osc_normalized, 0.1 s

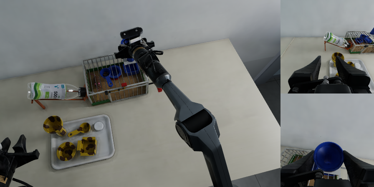R 648 -119 212, 85 15 -50, 17 -99 0, 71. L 303 298 261, 89 0 -46, -1 -100 -2, 40. Camera 68 -40 864, 46 -10 -88, -21 -98 0

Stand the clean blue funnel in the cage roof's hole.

[0.001, 0.000, -0.006, 0.000, 0.000, 0.000, -0.14, 0.000, 0.000, 0.000, 0.000, 0.000, 0.000, 0.19]
